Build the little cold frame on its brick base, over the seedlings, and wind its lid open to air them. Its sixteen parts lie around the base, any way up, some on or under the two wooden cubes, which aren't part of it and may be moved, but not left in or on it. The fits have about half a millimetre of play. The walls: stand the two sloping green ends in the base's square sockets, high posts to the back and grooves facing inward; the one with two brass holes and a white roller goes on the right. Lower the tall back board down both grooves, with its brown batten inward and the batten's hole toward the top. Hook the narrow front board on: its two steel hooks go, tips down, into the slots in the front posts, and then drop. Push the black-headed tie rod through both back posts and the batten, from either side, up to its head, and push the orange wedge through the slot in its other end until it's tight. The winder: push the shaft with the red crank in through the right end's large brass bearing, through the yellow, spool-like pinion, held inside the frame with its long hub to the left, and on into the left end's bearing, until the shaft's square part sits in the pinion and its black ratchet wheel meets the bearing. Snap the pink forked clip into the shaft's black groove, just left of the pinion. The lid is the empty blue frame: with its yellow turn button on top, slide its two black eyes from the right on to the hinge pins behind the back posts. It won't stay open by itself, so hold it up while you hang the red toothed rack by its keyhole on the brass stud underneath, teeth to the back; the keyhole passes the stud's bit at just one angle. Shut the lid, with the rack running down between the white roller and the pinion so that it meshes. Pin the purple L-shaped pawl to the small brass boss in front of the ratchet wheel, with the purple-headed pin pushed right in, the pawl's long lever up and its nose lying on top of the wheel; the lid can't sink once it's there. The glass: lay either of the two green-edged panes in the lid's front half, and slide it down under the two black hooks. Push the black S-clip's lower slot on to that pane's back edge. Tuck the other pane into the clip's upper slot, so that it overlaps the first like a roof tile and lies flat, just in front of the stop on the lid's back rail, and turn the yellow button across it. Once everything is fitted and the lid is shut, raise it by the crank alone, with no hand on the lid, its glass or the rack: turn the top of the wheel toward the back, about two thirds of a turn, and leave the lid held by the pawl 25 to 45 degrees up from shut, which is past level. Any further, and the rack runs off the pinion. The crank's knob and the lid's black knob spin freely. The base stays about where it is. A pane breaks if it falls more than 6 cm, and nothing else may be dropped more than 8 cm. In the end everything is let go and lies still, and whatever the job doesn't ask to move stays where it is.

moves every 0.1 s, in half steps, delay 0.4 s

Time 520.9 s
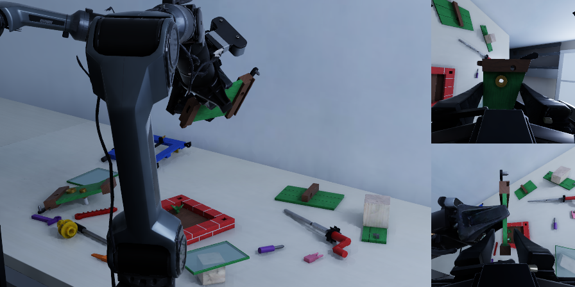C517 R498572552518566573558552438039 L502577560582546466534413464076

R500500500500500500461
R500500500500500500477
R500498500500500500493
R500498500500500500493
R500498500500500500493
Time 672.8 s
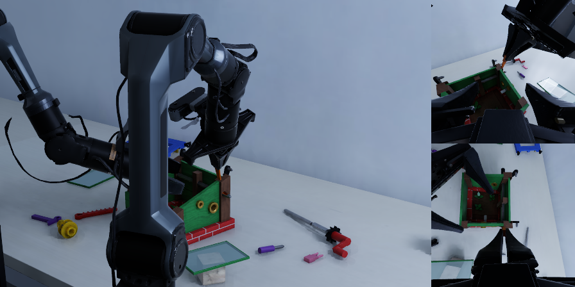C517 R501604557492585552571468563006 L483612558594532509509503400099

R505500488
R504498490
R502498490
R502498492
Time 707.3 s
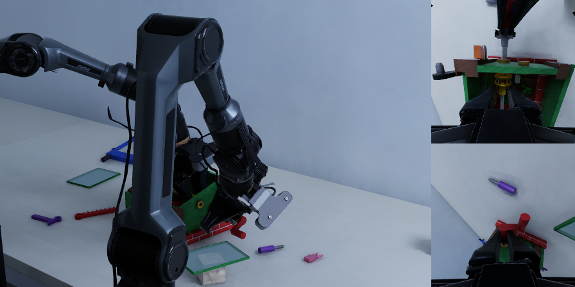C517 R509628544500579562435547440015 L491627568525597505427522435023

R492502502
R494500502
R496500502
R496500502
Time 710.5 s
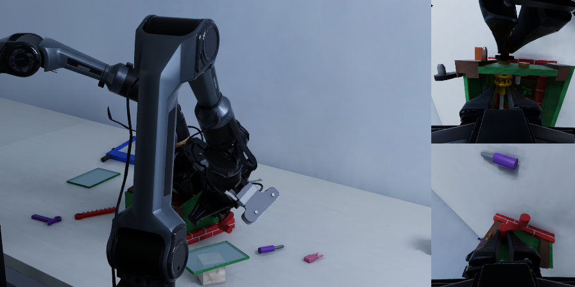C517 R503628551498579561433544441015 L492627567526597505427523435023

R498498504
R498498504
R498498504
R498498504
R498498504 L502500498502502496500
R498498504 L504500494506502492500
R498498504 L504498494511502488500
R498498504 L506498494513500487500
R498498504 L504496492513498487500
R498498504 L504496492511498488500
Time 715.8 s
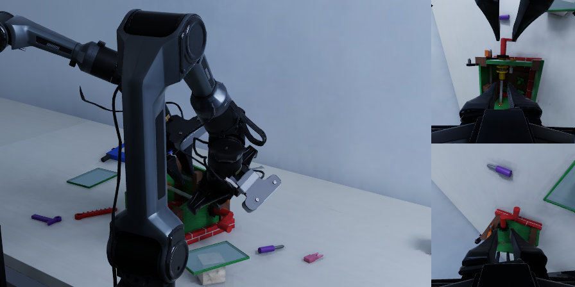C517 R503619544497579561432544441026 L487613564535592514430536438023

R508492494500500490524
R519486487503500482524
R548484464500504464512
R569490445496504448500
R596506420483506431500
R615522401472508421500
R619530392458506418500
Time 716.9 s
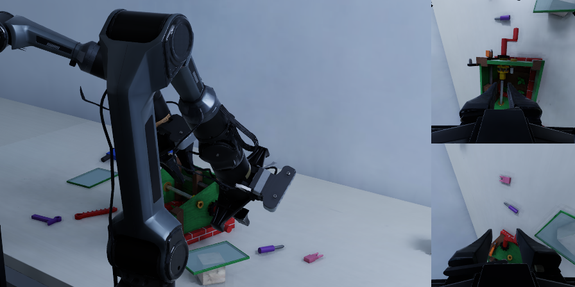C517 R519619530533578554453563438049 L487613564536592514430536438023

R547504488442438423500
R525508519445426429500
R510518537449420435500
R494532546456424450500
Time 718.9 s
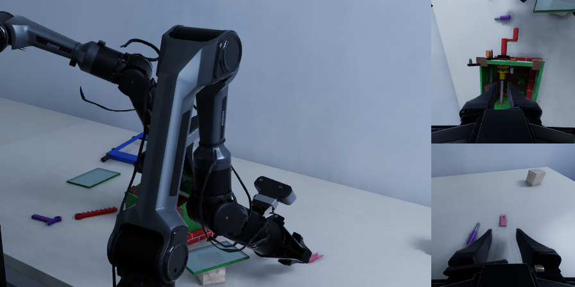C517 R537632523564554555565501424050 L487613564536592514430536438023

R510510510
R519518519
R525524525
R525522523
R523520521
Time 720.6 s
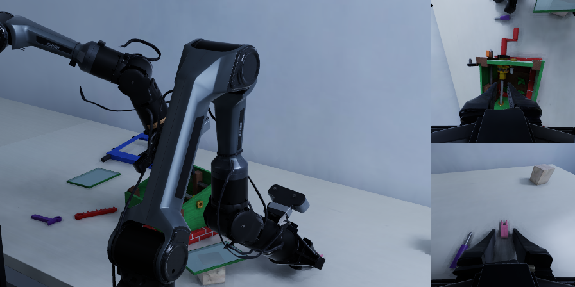C517 R543638529564554555565500424025 L487613564536592514430536438023

R500500500500500500488
hold
R498492500 L492494510496496498500
R498484500 L485486521494490496500
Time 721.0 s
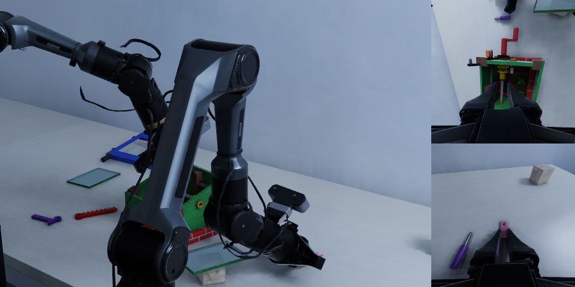C517 R543638528564554554564500424013 L487613564536592514430536438023

R498466500 L466472538486478489500
R498450500 L452454550481468483500
R494426502508502504490 L431438563475452477500
R490410506516504509490 L416430572471444473500
R481398515531514524490 L402432575467436468500
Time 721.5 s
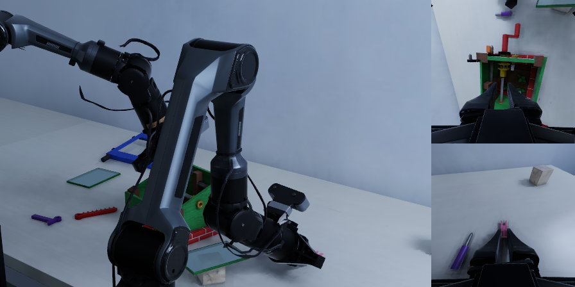C517 R544637529565553555564501423013 L485613567535593514432535436023

R473394523542520536490 L394434573468434466500
R460404542553528559490 L387442567468430464500
R451414556559530573490 L379446560468428462500
R431430569556528591490 L373456552468426460500
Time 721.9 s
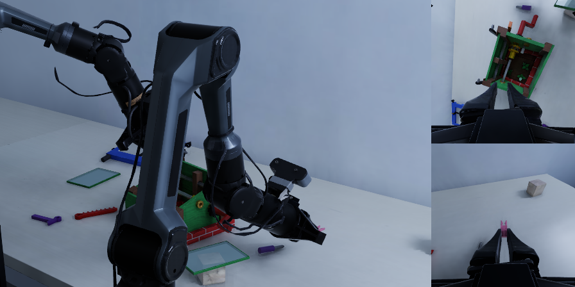C517 R544624530565550557562507422013 L472604578541590513454533417023

R416440576553522599490 L370462544468426458500
R394448583541518606490 L382472534472432459500
R378454584531514612490 L395478525476438463500
R370462574515512605490 L425486516483452471500
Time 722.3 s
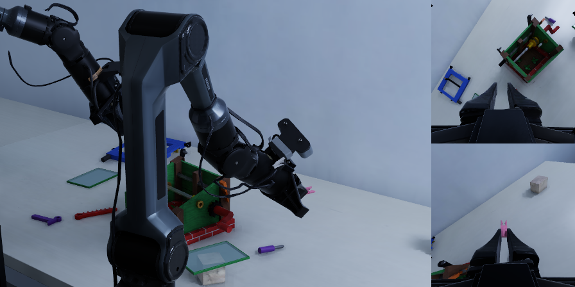C517 R538609538559551562541547422013 L451596590550585517496522403023

R402476545502510576490 L460490508491472482500
R398484537492512578490 L472494505495480484500
R388502535482514585490 L484494503497486488500
R370512536475518601490 L492494502498490492500
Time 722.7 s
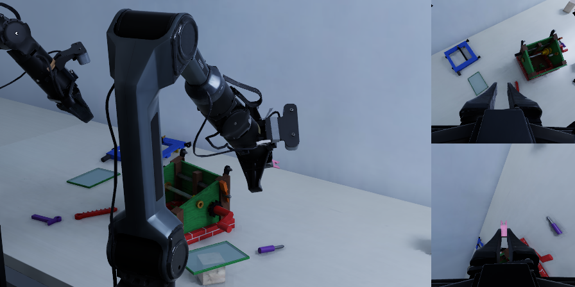C517 R525602550538561570501575434013 L433592595558578524531507405023

R375536528467518597490 L498494500500494494500
R387554519462516586490 L500494500500498494500
R419566510465512562490 L500494500
R446570503470508543490 L500496500
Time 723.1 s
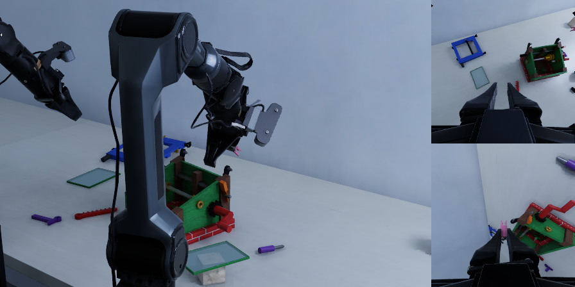C517 R505598561508573568455564437013 L426592596560575529545499411023

R474562501481502523490
R490550500489500514490
R496538500496498506490
R500532498
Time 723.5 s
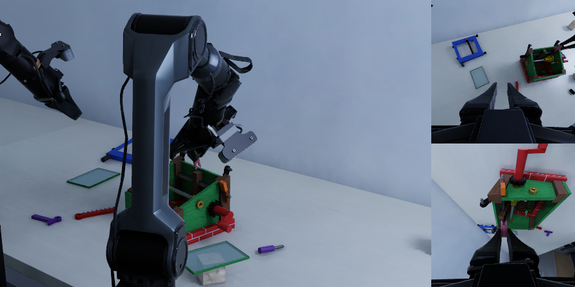C517 R489606565481581555428526436013 L426591596560574530546498411023

R502528496
R502524494
R502514492
R502508492
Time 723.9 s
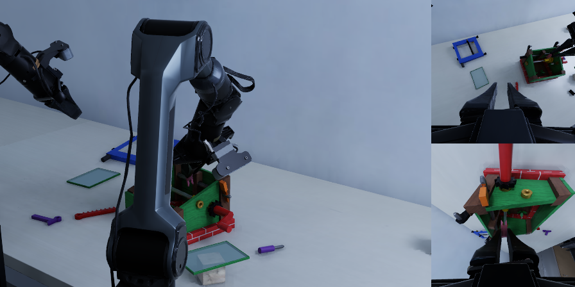C517 R487613566475583551425517436013 L426591596561573530546498411023

R502506492
R502506492
R502506492
R500506492
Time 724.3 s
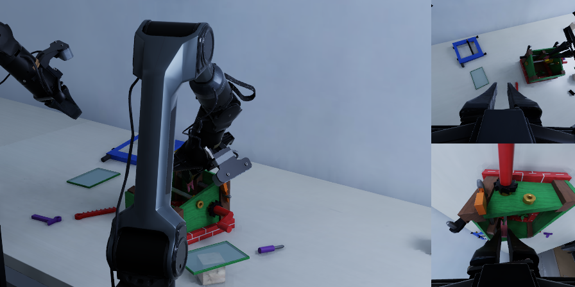C517 R487617567475582551426518435013 L426591596561573530546498411023

R498504494
R496502496
R496500498
hold
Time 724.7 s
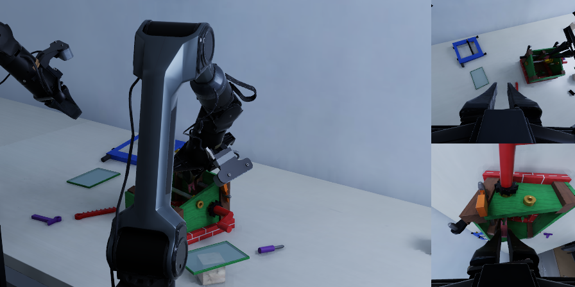C517 R487617566475583551426518435013 L426591596561573530546498411023

R500504498
R500506496
R500508496498498500490
R500510496
R500506498
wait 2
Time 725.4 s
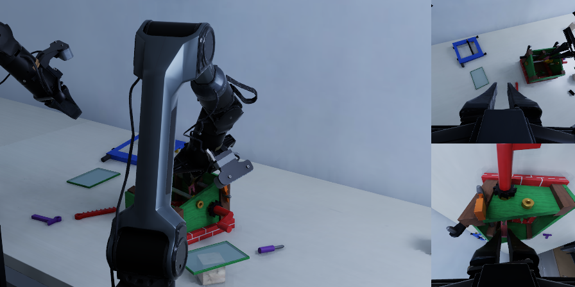C517 R487618565475583550426517435013 L426591596561573530546498411023

hold
R500502500
R502504500
R502508500
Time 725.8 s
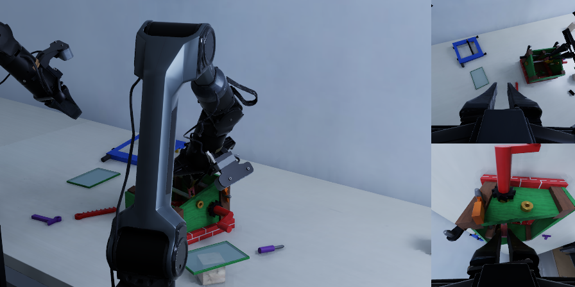C517 R487619565475583550426517434013 L426591596561573530546498411023

R502510500
R502512500
R504512502
R502508502
R502506502
hold
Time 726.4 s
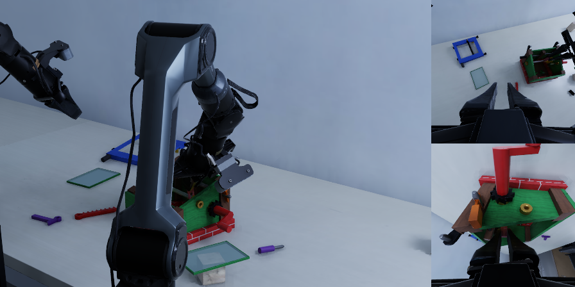C517 R487620565474583549427516434013 L426591596561573530546498411023

hold
hold
hold
R500506498
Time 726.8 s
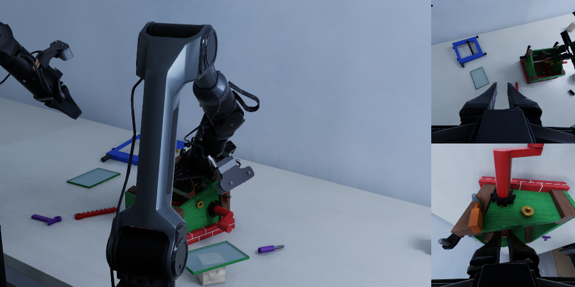C517 R488621565474583549427516434013 L426591596561573530546498411023

R500508498498500500490
R500510496
R498512496
R498514496496498500490
R498516494
R498518494
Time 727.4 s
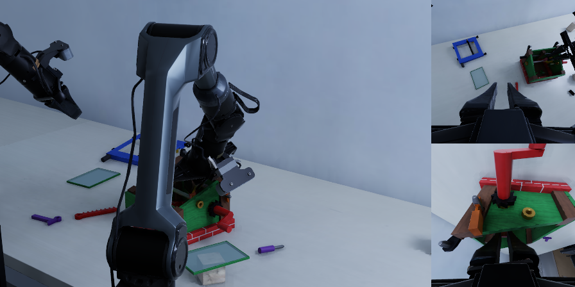C517 R488621565475583550426517435013 L426591596561573530546498411023

R500518494494500500490
R498516494
R498518492494500502490
R498518492
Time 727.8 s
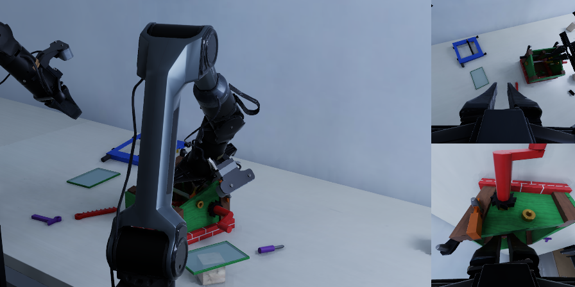C517 R488622565475583549426516435013 L426591596561573530546498411023

R496518492494498502490
R498518492
R498516492
R498516492
R498518492
R498516494
R498516494
R498512494 L508500510500496502529
R500508496498500500490 L517498523500494502529
R500506498 L536498552498490504515
R500502500 L552500575498486504500
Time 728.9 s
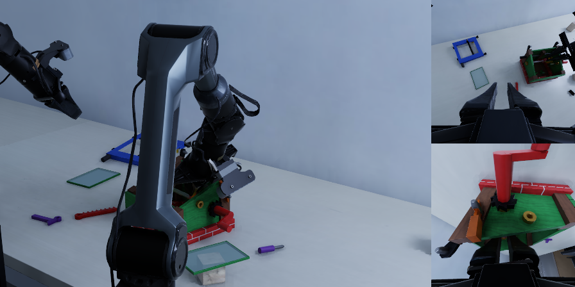C517 R488623565475583549426517435013 L426591596561573530546498411023

R500498496500500500514 L569506599498480504500
R500492496500500502509 L578514618498476506500
R507480488500500500506 L582526628498474506500
R511464482 L580536632498474506500
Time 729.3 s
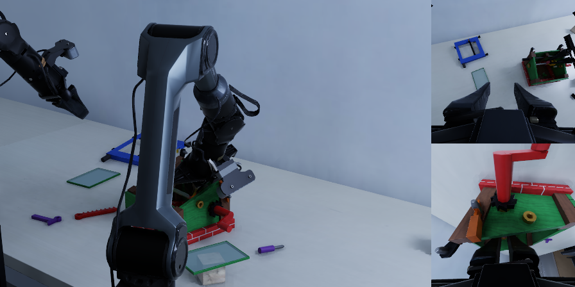C517 R488623565475583549426517435013 L428591599560574531548498413051

R517446471502498498500 L576550630500474504500
R520432463502496496500 L572560628500476504500
R516434455503482484500 L566574623500476504500
R511442446501470474500 L562582619502476502500
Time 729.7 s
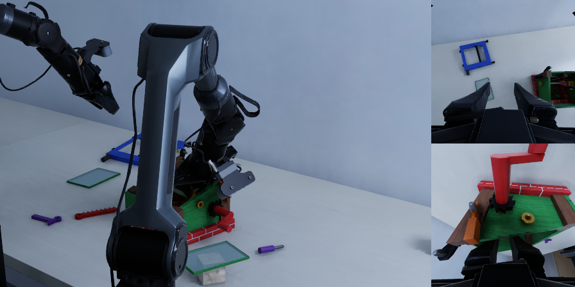C517 R489623564475584548426516434022 L441594618552577536560497420051

R505464438500448456486 L555592613502476502500
R503478432499432442486 L549598608502476502500
R507496430495418434494 L540592594502480500500
R509504430493410430500 L530586582502482500500
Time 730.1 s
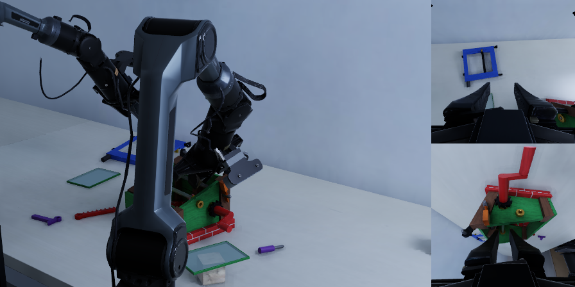C517 R491615558476585547430518431022 L453605638544579542571498429051

R517514433487406431500 L519564559504486500500
R525520437485404431500 L514544543504490500500
R531526445479404435500 L509520526504496500500
R534532450477404439500 L507506516
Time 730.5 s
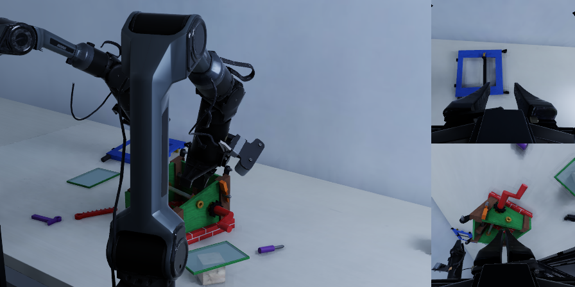C517 R493614548486591538466532412006 L461622654538580547579499439051

R534538464476416449500 L504500510
R531550471476426457500 L504498506
R527556489483448469500 L504500506
R522556505493464480500 L504500506
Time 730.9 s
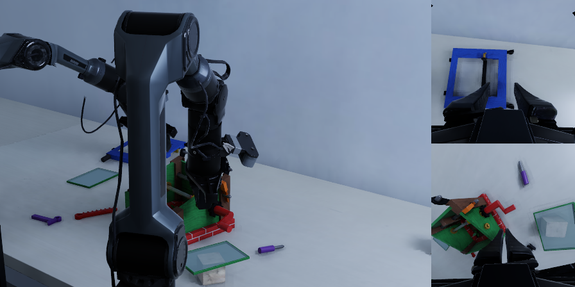C517 R497619537503597524525523406006 L462630660535580550582499443051

R521544519501482488500 L502500504
R523532529504490494500
R528514535506494496500
R536502542506496496500
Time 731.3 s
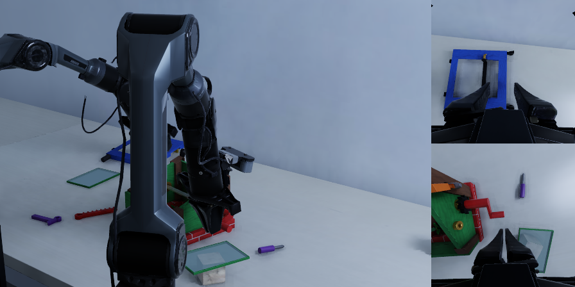C517 R501627532515598514559503419006 L462630661535579550582500443051

R540490548506496496500
R540488548506498496500
R534486540506498496500
R529488527
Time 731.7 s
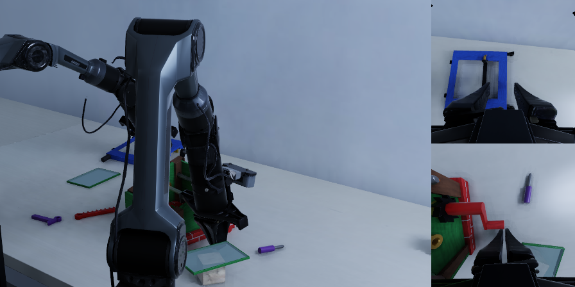C517 R504636534517598512565498424006 L463630661535579551582500443051

R521478519506506500500
R515470515506508500500
R508452502504506500500
R498434494
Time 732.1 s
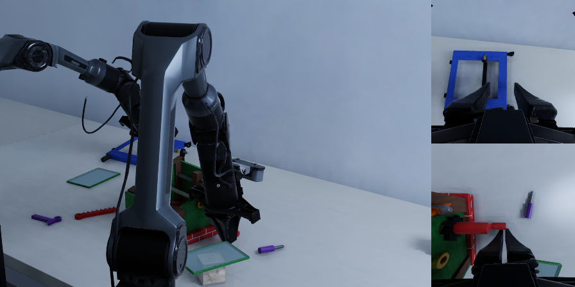C517 R508635539518597514568498427006 L463630661535579551582500443051

R494422492
R494420494506502498500
R496434496506500498500
R496448500506500498500
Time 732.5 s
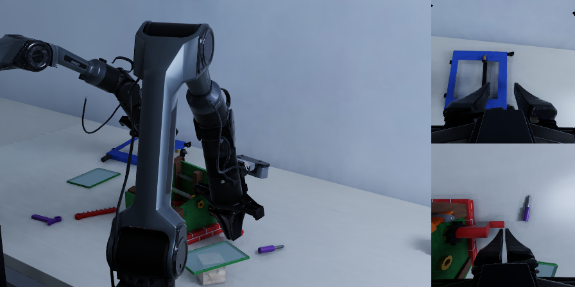C517 R510634540517598514567498426006 L463630661535579551582500443051

R498462504506498498500
R500470508506498498500
R500474510506498498500
R500476510506500498500
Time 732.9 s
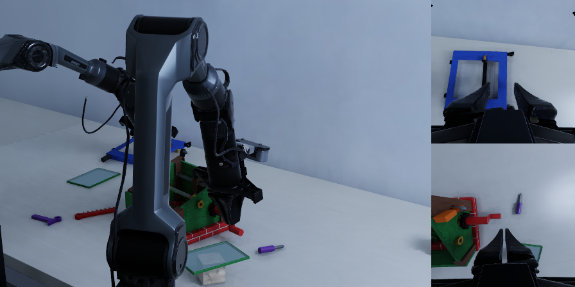C517 R510624537517598513566498425006 L463630661535579551582500443051

R501476512506500496500
R501476512508500496500
R500480510506500498500
R502488506
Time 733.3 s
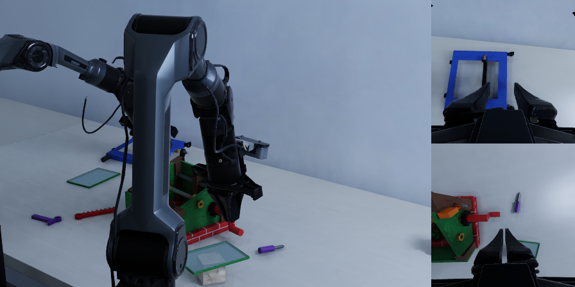C517 R509623536517598513566498425006 L463630661535579551582500443051

R502496502
hold
hold
hold
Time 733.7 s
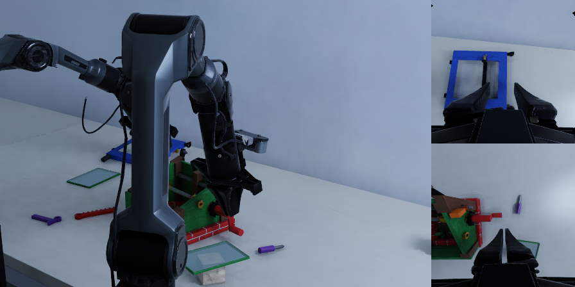C517 R509620537518597515566500425006 L463630661535579551582500443051

L502506504500498500492
L506514510498498500492
L509526518
L511536523
L507536520
L505534516
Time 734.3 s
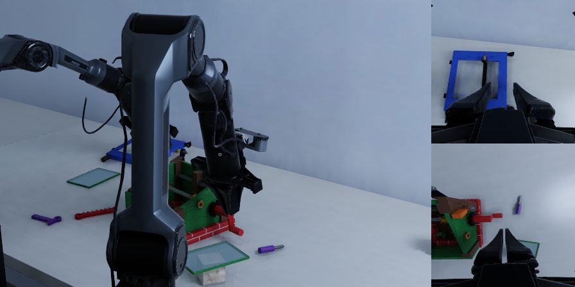C517 R509620538518597516566500425006 L463630662535579551583500443045

L502526510
L500518506
L496512502
L494508500
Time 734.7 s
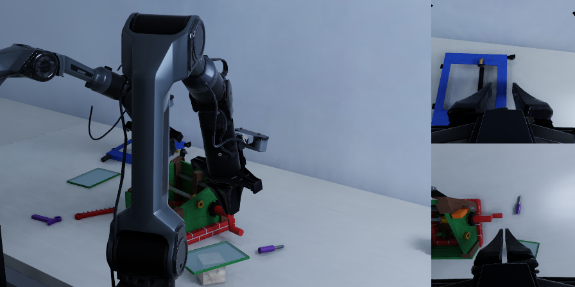C517 R509620538518597516566500425006 L466634665535578551583500444043

L494506500
L494506500
L494506498
L492506498
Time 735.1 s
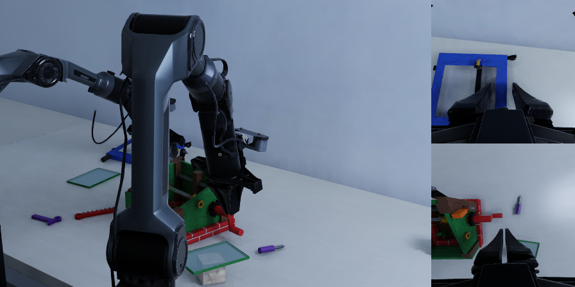C517 R509620538518597516566500425006 L467637667535578551582500443043

L494504498
L496504498
hold
hold
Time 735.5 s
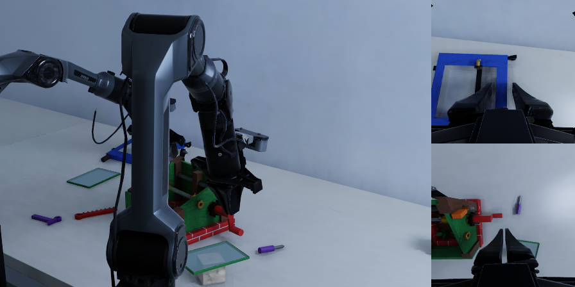C517 R509620538518597516566500425006 L467637667535578551583500444043

hold
L500500500500500500460
L498500500500500500460
L498500500500500500472
